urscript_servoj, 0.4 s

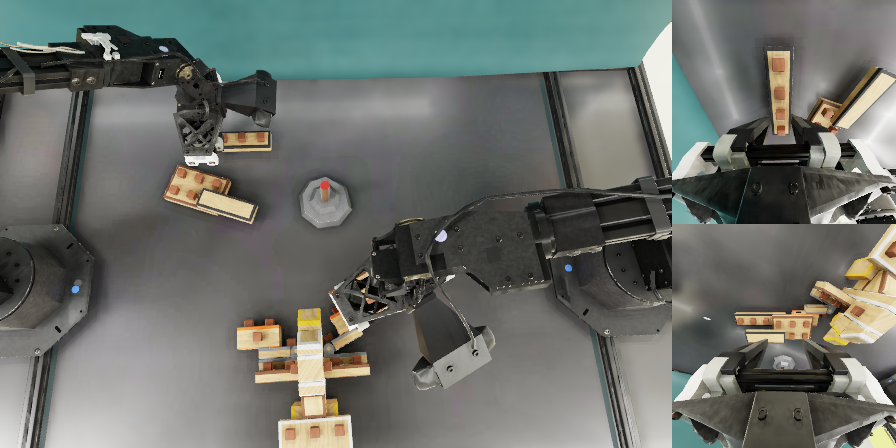R joints 5 8 11 1 72 -113, -36 -84 129, -1 -1 -100, -46 89 -1, 60. L joints 40 16 21 1 54 40, 244 183 29, -1 3 -100, -100 -1 1, 31. Camera -120 -7 704, 29 -2 -96, -3 -100 1
servoj([0.0856, 0.1317, 0.1958, 0.0097, 1.2583, -1.9661]) # right
rq_move(2) # right
servoj([0.7036, 0.2733, 0.3719, 0.0137, 0.9455, 0.6921]) # left
rq_move(127) # left

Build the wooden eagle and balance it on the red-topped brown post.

rq_move(0) # right
servoj([0.7230, 0.3098, 0.3869, 0.0139, 0.8924, 0.7080]) # left
rq_move(255) # left
